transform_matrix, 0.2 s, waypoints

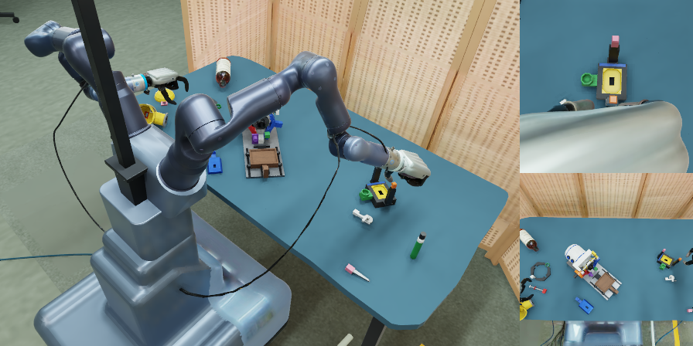R 506 -438 153, 25 43 -87, 87 -50 0, 29, tips -11 91 119, -27 116 147, -30 77 98, -43 78 81, -58 81 72. L 338 375 126, 37 -44 -82, 93 13 35, 62, tips -1 82 130, 14 131 150, 17 78 90, 32 83 76, 51 85 69. Camera -399 -758 994, 52 50 -69, 70 -71 1
right matrix: 0.428 0.869 0.249 0.506 0.752 -0.496 0.434 -0.438 0.501 0.001 -0.866 0.153; gripper: 0.029; thumb: -0.011 0.091 0.119; index: -0.027 0.116 0.147; middle: -0.030 0.077 0.098; ring: -0.043 0.078 0.081; little: -0.058 0.081 0.072
left matrix: 0.045 0.929 0.367 0.338 0.887 0.132 -0.443 0.375 -0.460 0.346 -0.818 0.126; gripper: 0.062; thumb: -0.001 0.082 0.130; index: 0.014 0.131 0.150; middle: 0.017 0.078 0.090; ring: 0.032 0.083 0.076; little: 0.051 0.085 0.069

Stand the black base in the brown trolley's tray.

right matrix: 0.457 0.851 0.259 0.513 0.738 -0.525 0.423 -0.445 0.496 -0.002 -0.869 0.147; gripper: 0.026; thumb: -0.011 0.092 0.119; index: -0.027 0.115 0.147
left matrix: 0.047 0.929 0.367 0.339 0.887 0.130 -0.443 0.374 -0.459 0.347 -0.818 0.126; gripper: 0.060
